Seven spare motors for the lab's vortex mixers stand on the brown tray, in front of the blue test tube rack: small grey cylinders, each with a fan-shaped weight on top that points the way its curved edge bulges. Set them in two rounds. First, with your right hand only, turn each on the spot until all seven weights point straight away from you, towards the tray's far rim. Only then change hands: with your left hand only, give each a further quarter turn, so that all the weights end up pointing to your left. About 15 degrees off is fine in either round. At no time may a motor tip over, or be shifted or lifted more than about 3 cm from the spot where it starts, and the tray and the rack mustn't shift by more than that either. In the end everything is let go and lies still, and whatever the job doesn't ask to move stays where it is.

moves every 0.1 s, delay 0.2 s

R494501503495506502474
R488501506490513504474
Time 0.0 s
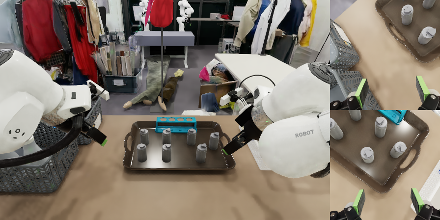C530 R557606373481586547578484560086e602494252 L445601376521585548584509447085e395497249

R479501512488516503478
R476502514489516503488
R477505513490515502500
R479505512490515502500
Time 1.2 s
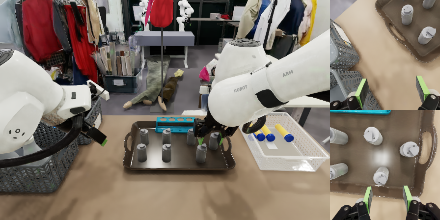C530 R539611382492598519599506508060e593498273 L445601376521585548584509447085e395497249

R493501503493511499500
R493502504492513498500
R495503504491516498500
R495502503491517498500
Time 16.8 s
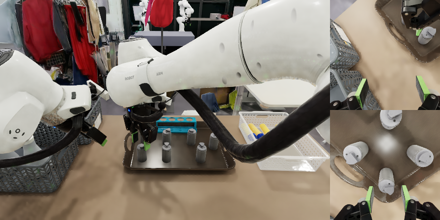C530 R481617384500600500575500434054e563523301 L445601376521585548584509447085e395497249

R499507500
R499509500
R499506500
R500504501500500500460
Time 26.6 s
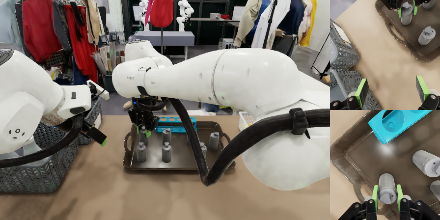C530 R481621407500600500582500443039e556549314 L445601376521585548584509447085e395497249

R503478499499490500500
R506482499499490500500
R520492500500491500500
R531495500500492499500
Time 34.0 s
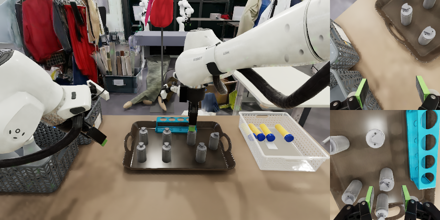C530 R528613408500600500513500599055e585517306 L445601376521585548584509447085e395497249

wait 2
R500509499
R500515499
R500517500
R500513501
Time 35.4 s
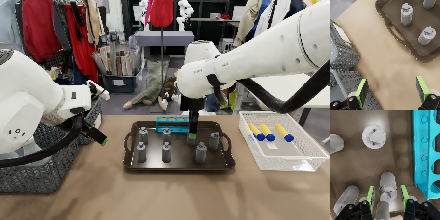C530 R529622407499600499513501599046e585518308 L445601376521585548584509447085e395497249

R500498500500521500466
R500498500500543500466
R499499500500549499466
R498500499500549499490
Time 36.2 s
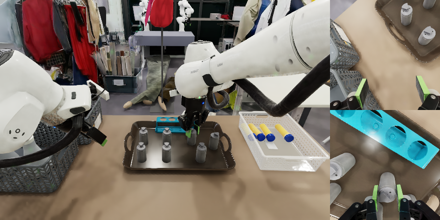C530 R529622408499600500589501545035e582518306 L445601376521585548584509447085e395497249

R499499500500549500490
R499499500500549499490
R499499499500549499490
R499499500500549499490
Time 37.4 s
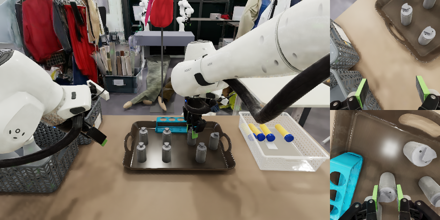C530 R529621407501600500537500407035e575518303 L445601376521585548584509447085e395497249

hold
hold
hold
R500500500500500500520
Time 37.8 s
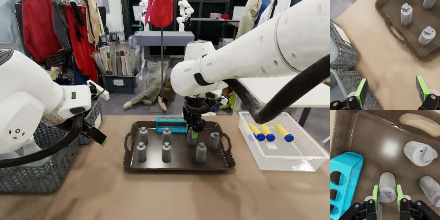C530 R529621408501600500537500407035e575518304 L445601376521585548584509447085e395497249

R500501500500500500520
R500491500500500500520
R501481500500499500512
R503477498
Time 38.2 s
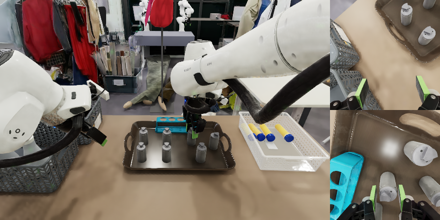C530 R529621408501600500537500407047e575518303 L445601376521585548584509447085e395497249

R505481497
R518492494
R530496491
R530498490
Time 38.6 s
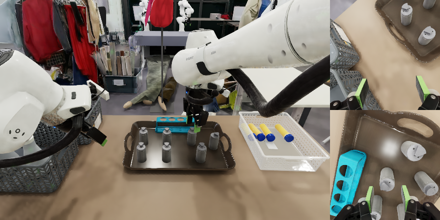C530 R530613407501600500538500408054e577515301 L445601376521585548584509447085e395497249

R522499492
R516502493
R518503495
R513501496
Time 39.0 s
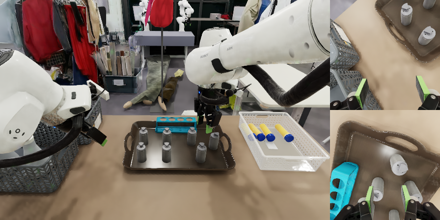C530 R540612404501600500538500408054e581511297 L445601376521585548584509447085e395497249

R509501496
R508501496500499500500
R509501497
R508501497
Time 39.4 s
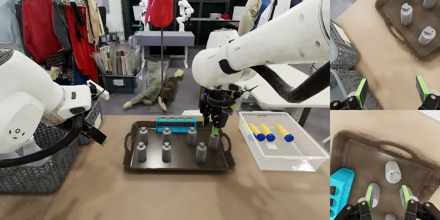C530 R545613403501600500538500408054e583509296 L445601376521585548584509447085e395497249

R506501497
R507502497
R508501497
R505501498
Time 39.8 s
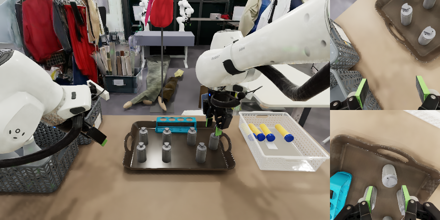C530 R548613402501600500539500408054e584508295 L445601376521585548584509447085e395497249

R502501499
hold
hold
hold
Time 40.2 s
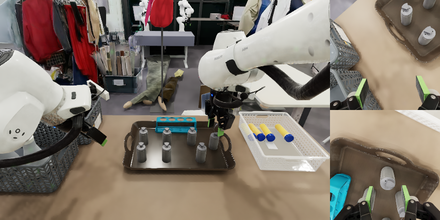C530 R550613402501600500539500408054e585508294 L445601376521585548584509447085e395497249

R501509499
R501514499
R501516500
R500512500
R499509499
R499508499499500501500
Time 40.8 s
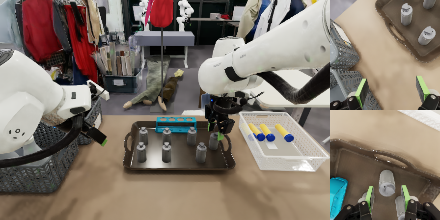C530 R550618401501600500539500408054e584509295 L445601376521585548584509447085e395497249

R499508500
R500505501
R500503501500500501460
R499503500500500501460
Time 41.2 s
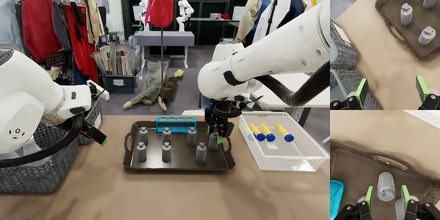C530 R550621401501600499539499408054e584509296 L445601376521585548584509447085e395497249

R499501500500500501460
R499499500500500500460
R499498500500478500466
R500498500500456500466
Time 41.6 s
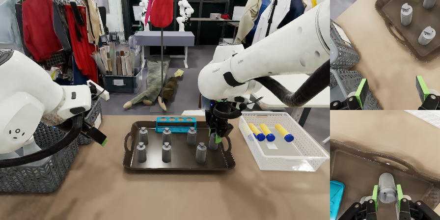C530 R550622401500600500539499408035e584510297 L445601376521585548584509447085e395497249

R501499500500450501466
R502498500500450501490
R500498499500450501490
R500499499500450500490
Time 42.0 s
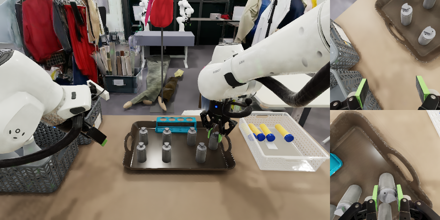C530 R550622401501600500585499448035e585509297 L445601376521585548584509447085e395497249

R501499500500450500490
R500499500500451500490
R500499500500451501490
R501499500500450501490
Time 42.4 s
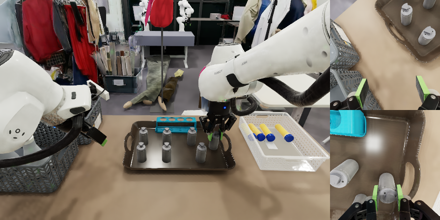C530 R550622401501600500598499522035e587509298 L445601376521585548584509447085e395497249

R501499499500472500490
R501498499500494500490
hold
hold
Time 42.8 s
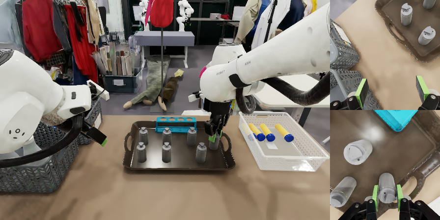C530 R550622401500600500573500568035e588509298 L445601376521585548584509447085e395497249

hold
hold
hold
hold
hold
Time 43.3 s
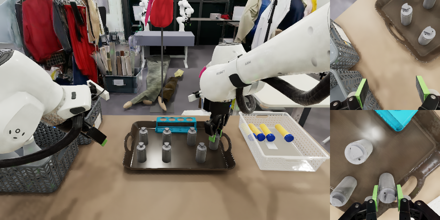C530 R550621401500600500573500568035e588509298 L445601376521585548584509447085e395497249

hold
R500501500500500500520 L507502502499506504475
R500501500500500500520 L514505503498512509475
R500491501500505500520 L524507507496514510478
R500481501500509500512 L528509509496514510487
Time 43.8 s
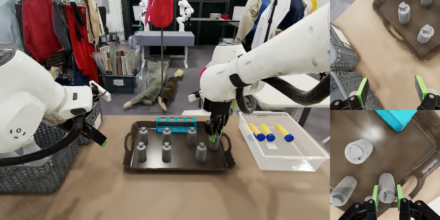C530 R550621401500600500573500568038e589509297 L447601376520587546580512442077e396497251

R500471500499510500500 L528509509496515509500
R499469499499510500500 L526508508497515509500
R508471496500509500500 L520506506497512507500
R517473492500507500500 L517505505497510506500
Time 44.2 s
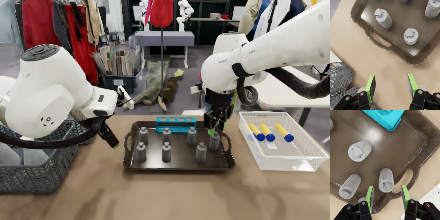C530 R550612401500600500581500559054e590507294 L458605379516591537563519425059e400497261

R523474489500507500500 L514504504497510505500
R513485493500504500500 L509502503499506503500
R515491492500504499500 L508502503499506503500
R523493489500505500500 L510503502498508504500
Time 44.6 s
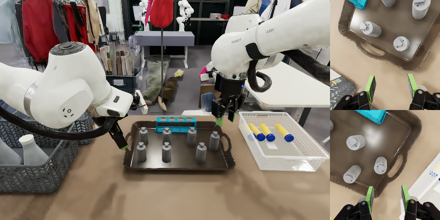C530 R557601399500600500587500550054e592503288 L465607380514594531550521416059e404497267

R533485486500507500500 L514504504497509505500
R521488489500504500500 L510503504498506503500
R518493490500504500500 L507502503498507503500
R523495490500505500500 L508502502497509504500
